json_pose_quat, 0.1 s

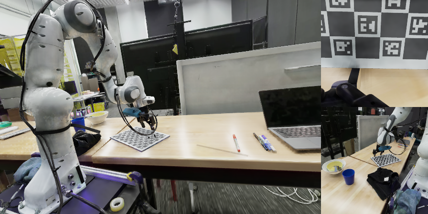R 486 -137 0, 16 -7 -98, 41 91 0, 86. Camera -380 -594 367, 90 37 -23, 35 -93 -12
{"arm": {"position": [0.486, -0.137, 0.000], "rotation": [0.088, 0.206, 0.974, -0.017], "gripper": 0.086}}

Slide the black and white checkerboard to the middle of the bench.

{"arm": {"position": [0.489, -0.138, 0.022], "rotation": [0.088, 0.210, 0.974, -0.017], "gripper": 0.085}}
